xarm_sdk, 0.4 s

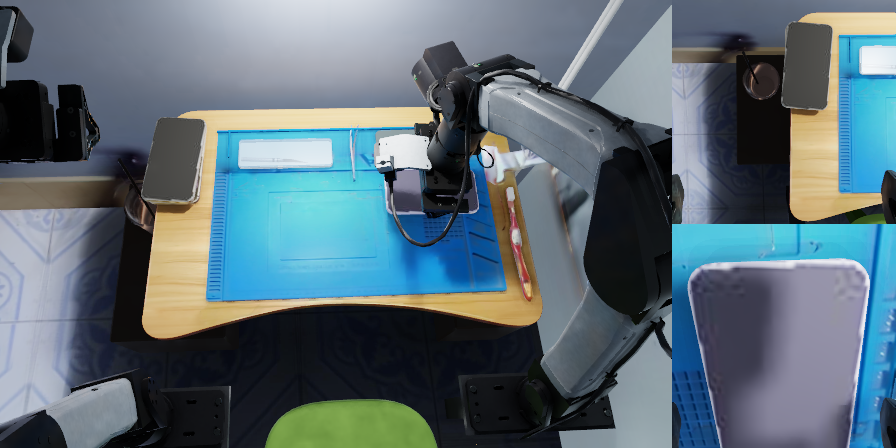R 326 -145 44, 0 5 -100, 100 -2 0, 98. L 270 313 296, 44 -1 -90, 1 -100 2, 98. Camera -10 40 723, 37 -5 -93, -4 -100 3
right.set_servo_cartesian([325.7, -145.4, 44.2, 180.0, -3.0, 88.6])
right.set_gripper_position(850)
left.set_servo_cartesian([269.9, 313.2, 295.9, 178.9, -26.3, 1.0])
left.set_gripper_position(850)

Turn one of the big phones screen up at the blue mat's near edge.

right.set_servo_cartesian([325.2, -144.1, 30.7, 180.7, -2.8, 88.5])
